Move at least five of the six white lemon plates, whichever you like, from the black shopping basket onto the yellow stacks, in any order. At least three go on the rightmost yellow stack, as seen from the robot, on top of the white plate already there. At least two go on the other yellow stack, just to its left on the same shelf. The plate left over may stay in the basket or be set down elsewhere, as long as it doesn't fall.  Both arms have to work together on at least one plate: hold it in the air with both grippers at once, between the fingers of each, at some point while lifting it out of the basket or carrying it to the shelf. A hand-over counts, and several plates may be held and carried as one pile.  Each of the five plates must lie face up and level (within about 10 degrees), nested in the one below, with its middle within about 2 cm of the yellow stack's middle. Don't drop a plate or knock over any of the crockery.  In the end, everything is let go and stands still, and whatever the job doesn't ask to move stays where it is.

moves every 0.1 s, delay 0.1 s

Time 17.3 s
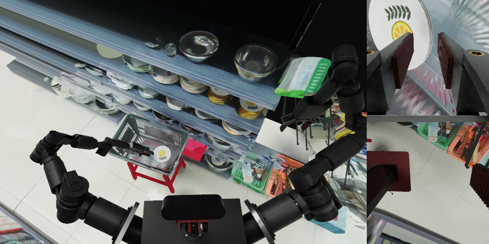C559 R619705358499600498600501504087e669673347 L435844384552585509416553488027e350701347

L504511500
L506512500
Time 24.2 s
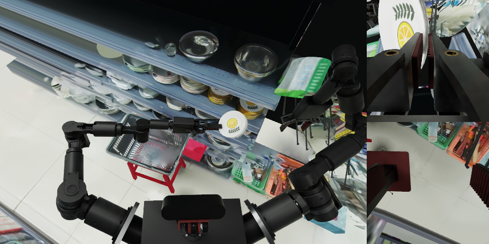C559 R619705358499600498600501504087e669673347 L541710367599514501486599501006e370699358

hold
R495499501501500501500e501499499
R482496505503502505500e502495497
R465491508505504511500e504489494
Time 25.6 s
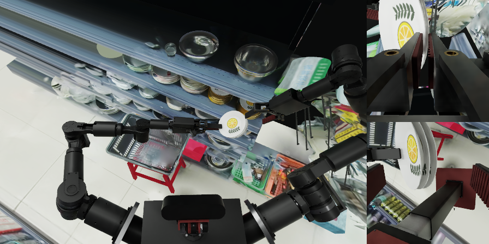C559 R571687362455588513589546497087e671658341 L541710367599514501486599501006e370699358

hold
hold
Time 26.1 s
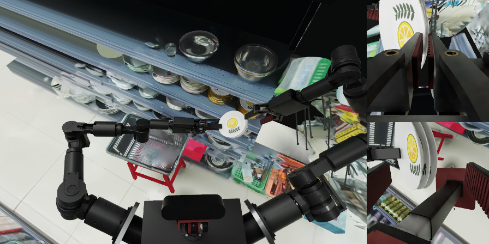C559 R570688362455588513589546497067e671658341 L541710367599514501486599501006e370699358

R496511501500500499487
R495512501500500500505
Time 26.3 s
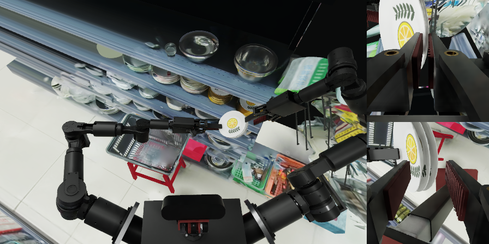C559 R569690362455588513589546497040e671659342 L541710367599514501486599501006e370699358

R496510501
R496510501
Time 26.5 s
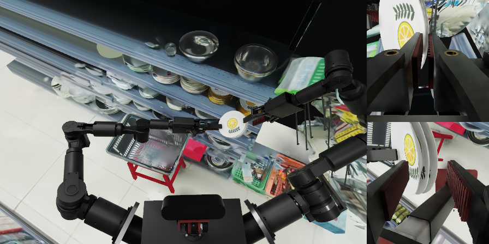C559 R568692362455588514589545497043e671660342 L541710367599514501486599501006e370699358

R495510502
R496510502
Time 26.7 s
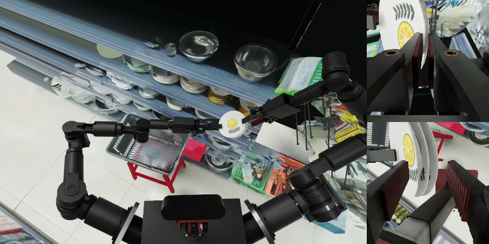C559 R567694363455588514589546497043e672660342 L541710367599514501486599501006e370699358

R497508501
R497507501
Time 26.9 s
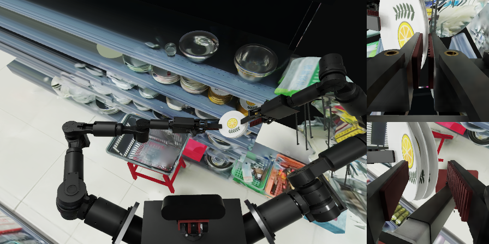C559 R566697363455588514589545497043e672661342 L541710367599514501486599501006e370699358

R498504501500500500460
R500502500500500500460
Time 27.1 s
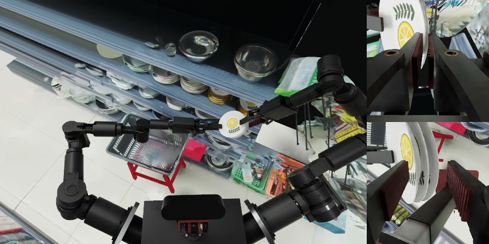C559 R566698363455588513589545497031e672661342 L541710367599514501486599501006e370699358

R500500500500500500469
R499500500500500500487 L500500500500500500492
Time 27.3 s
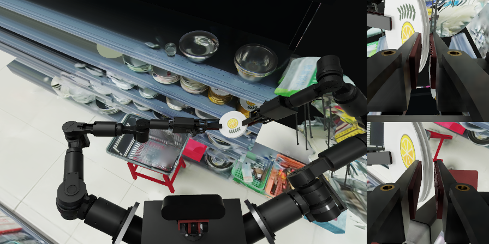C559 R566698364456589514589545496010e672661342 L541710367599514501486599501009e370699358

R500500500500500500491 L500500500500500500492
R499500500500500500491 L500500500500500500492
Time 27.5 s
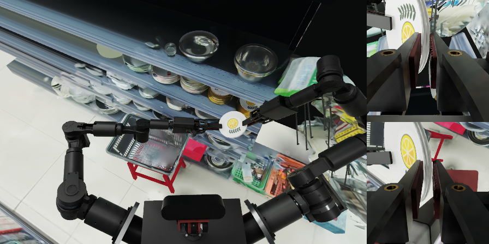C559 R566698364456589514589545496010e672661342 L541710367599514501486599501009e370699358

R499500500500500500491
R503497498 L503497498
R506494496 L507494496
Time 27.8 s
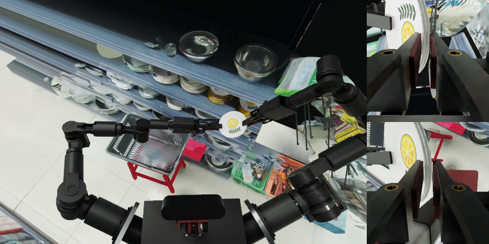C559 R567698364456589514589545496010e672661342 L542710367599514501486599501009e370699358

R509493494 L510492494
R510492493 L511491493
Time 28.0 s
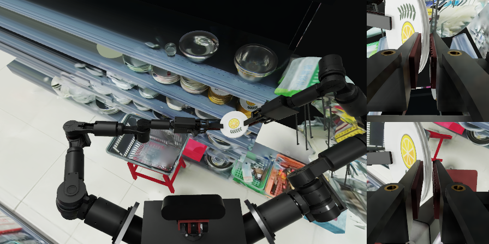C559 R569696362456589514589545496010e672663343 L544709366599514501486599501009e372698359

R509492494 L510492493
R508493495 L509493494
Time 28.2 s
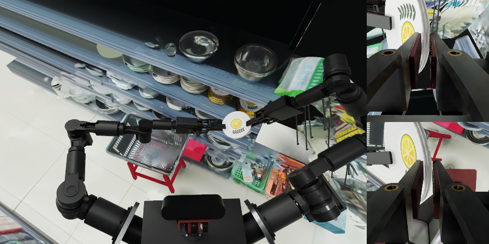C559 R571695361456589514589545496010e672664343 L546707364599514501486599500009e374697360

R504496497 L505495497
L502498499
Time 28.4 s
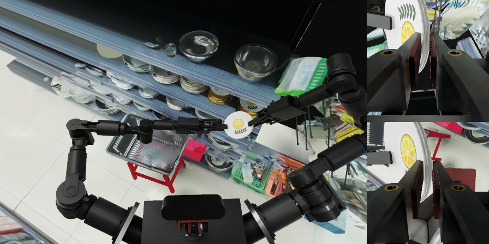C559 R572694361456589514589545496010e671665344 L547706364599514501486599500009e375697360

hold
hold
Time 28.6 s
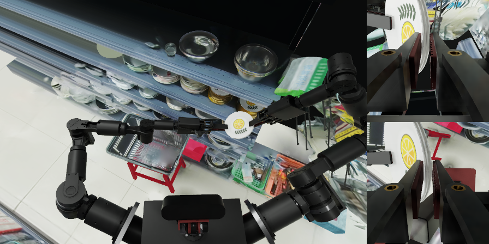C559 R572694360456589514589545496010e671665344 L547706364599514501486599500009e375697360

R500500500500500500529
R500501500500500500529
R500501500500500500525
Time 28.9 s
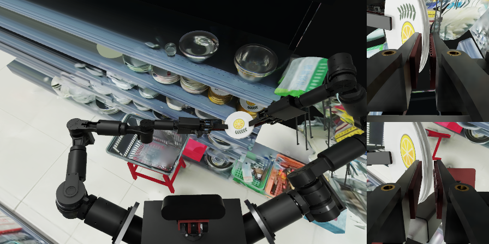C559 R572694360456589514589545496022e671665344 L547706364599514501486599501008e375697360

R500500500500500500506 L500501500500500500494
L500501500500500500494
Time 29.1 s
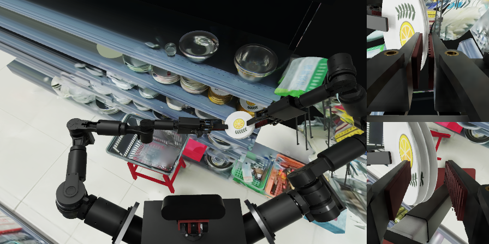C559 R572694360456589513589545496038e671665344 L547706363599514501486599501006e376697360

L500501500500500500495
hold
R504493499500500500510
R507487498500500500510
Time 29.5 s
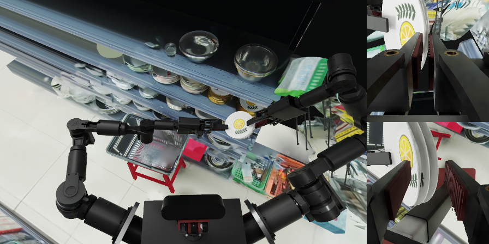C559 R572694360456589513589545496039e671665344 L547706363599513501487599501006e376697360

R511478496501500501507
R514470495
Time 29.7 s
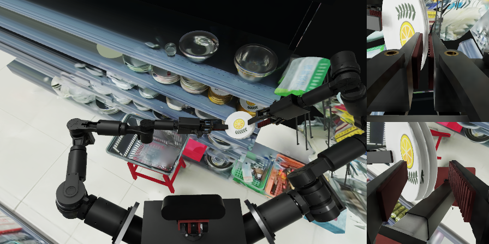C559 R575689359456589513589545496047e671664344 L547706363599513501486599500006e376697360

R520468489
R526468483
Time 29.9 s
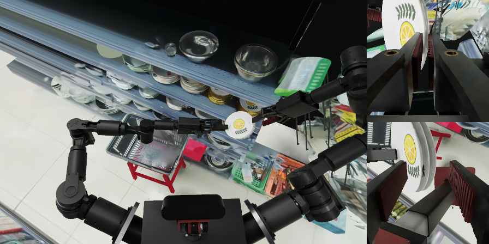C559 R579683357455588514589545496047e671662343 L547706363599513501487599500006e376697360

R516481489
R503494497
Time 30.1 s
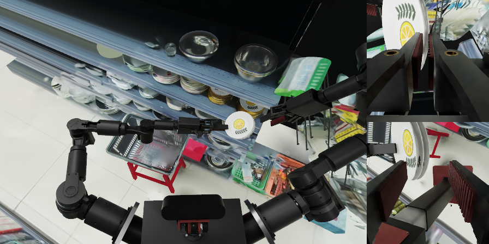C559 R583678355455588514589546496047e671661343 L547706363599513501487599500006e376697360

hold
hold
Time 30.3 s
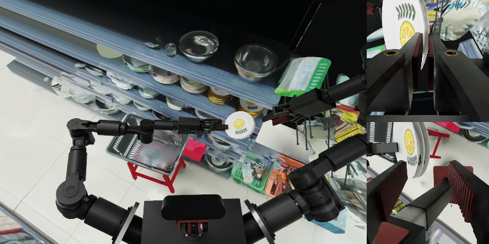C559 R583677355455588514589546497047e670661343 L547706363599513501487599500006e376697360

L503502505500498501495e504497502
L513507517499494504495e515494505
L525513531498489506495e530490508
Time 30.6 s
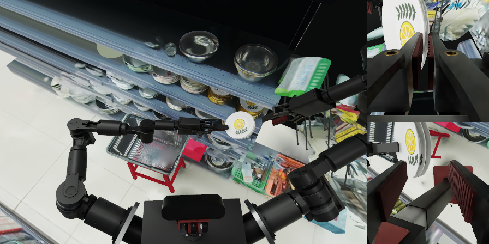C559 R583677355455588514589546497047e670661343 L549707365599515503485599499006e377696361

L533516541495485508495e542487510
L535515547499482509495e551483508
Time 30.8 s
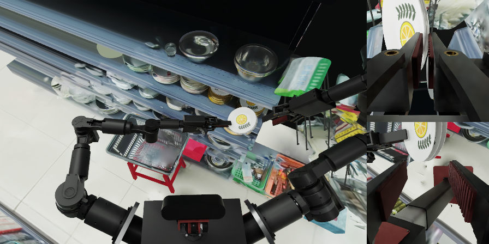C559 R583677355455588514589546497047e670661343 L554710373597520512480598494006e384694363

L532512546498480508495e554479505
L526506542501480507495e552477501
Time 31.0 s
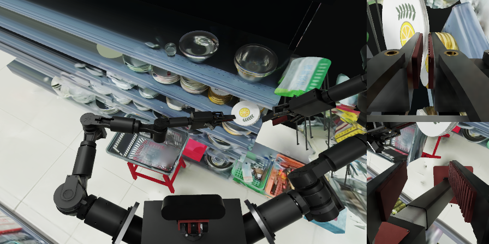C559 R583677355455588514589546497047e670661343 L562714387591528529474596487006e397689365

L519500537502482505495e547478498
L513495527503486504495e537482496
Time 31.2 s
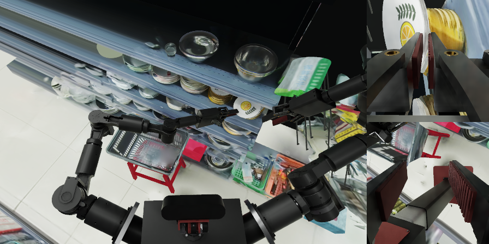C559 R583677355455588514589546497047e670661343 L566715395585532542472595484006e407685365

L508495515502491502495e523489497
L504497504501497500495e509496498
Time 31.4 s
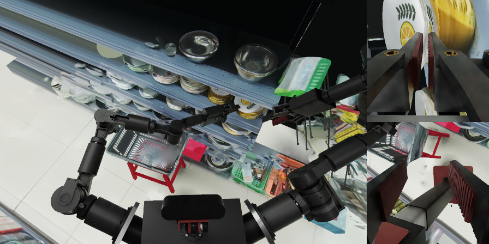C559 R583677355455588514589546497047e670661343 L567714398582533547472595483006e411683364

hold
hold
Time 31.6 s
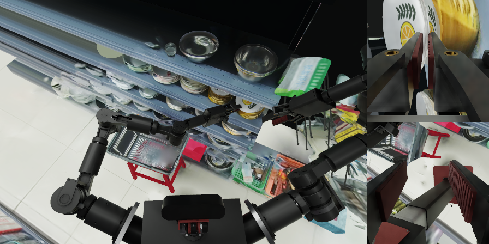C559 R583677355455588514589546497047e670661343 L568714398582532548472595484006e414682364

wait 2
L503502504
L507504507
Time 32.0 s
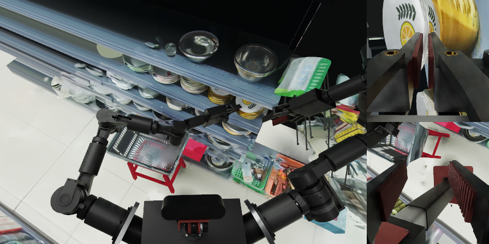C559 R583677355455588514589546497047e670661343 L568714398581532548472595484006e414682364

L509506508
L510506507
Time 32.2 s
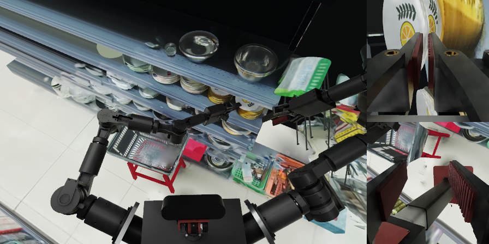C559 R583677355455588514589546497047e670661343 L570715401581532549472595484006e415683364

L509506507
L509506507
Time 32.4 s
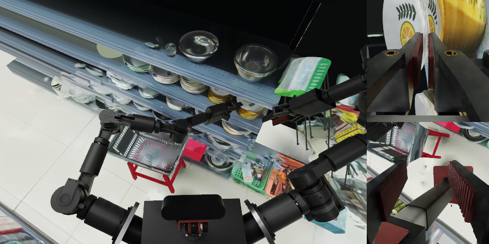C559 R583677355455588514589546497047e670661343 L572716403581532549472595484006e417684363

L506504504
L503502501
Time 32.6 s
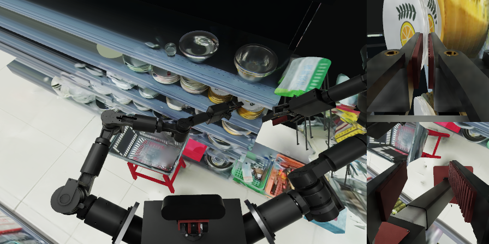C559 R583677355455588514589546497047e670661343 L573717404581532549472595483006e418684363

L502501501
L501500501500500501514
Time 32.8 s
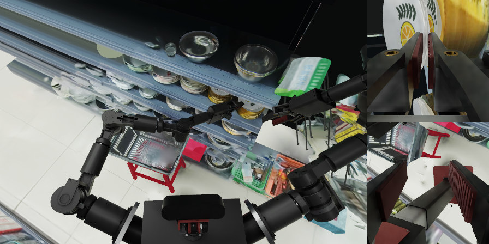C559 R583677355455588514589546497047e670661343 L573717404581532549472595483006e418684363

L500500500500500501506
L500498500500500500509
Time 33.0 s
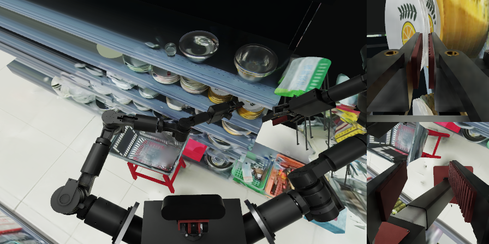C559 R583677355455588514589546497047e670661343 L573717404581533549472594483010e419684363

L500498500
L500498500500500500509
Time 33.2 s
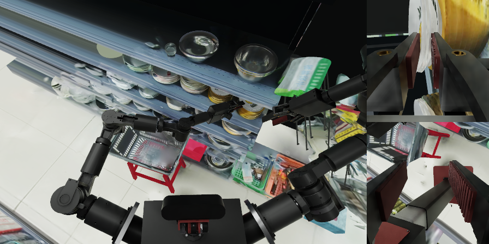C559 R583677355455588514589546497047e670661343 L574717404581533549472595484014e419683363

L500498499500500500508
L497499498500500500507
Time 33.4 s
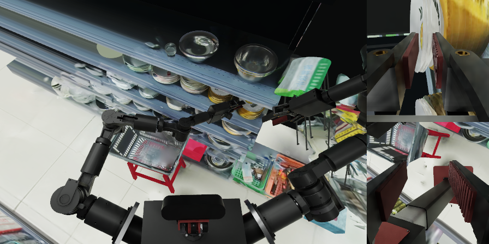C559 R583677355455588514589546497047e670661343 L574716404581533549472595484019e419683363

L494499496
L493499496
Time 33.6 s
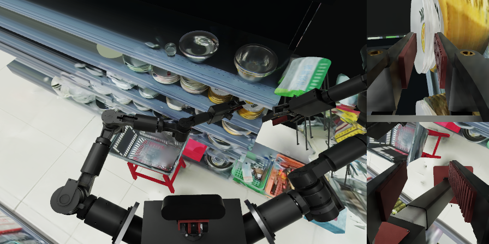C559 R583677355455588514589546497047e670661343 L573716403581532548472595484020e418683363

L493500497
L495501498
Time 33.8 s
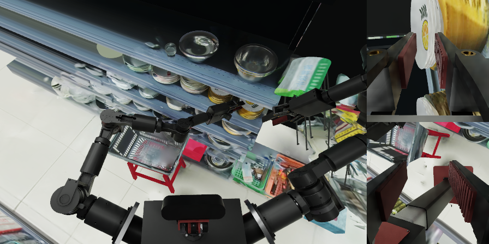C559 R583677355455588514589546497047e670661343 L572715402581532548472595484020e417683363

L489494494500500500505
L482488490500500500505
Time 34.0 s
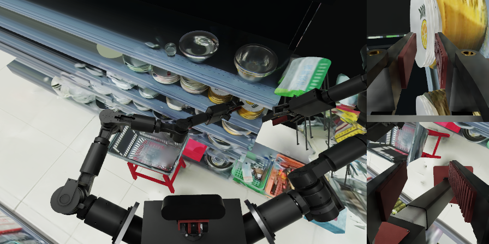C559 R583677355455588514589546497047e670661343 L570715401581532548472595484021e415682364

L488491494
L496497499
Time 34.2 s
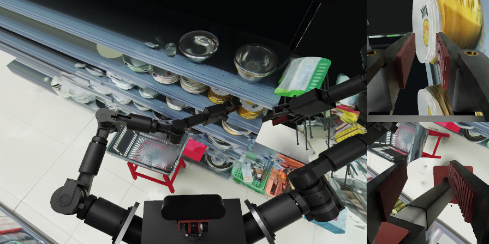C559 R583677355455588514589546497047e670661343 L567713399581532548472595484023e413681364

hold
hold
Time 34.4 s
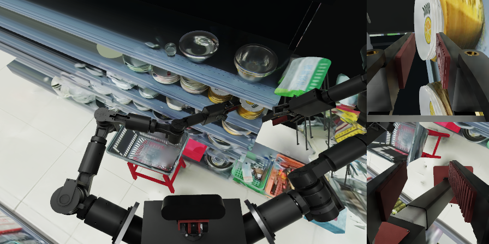C559 R583677355455588514589546497047e670661343 L567712400581532549472595484023e412681364

hold
L502502489e503497499
L504504463e511491498
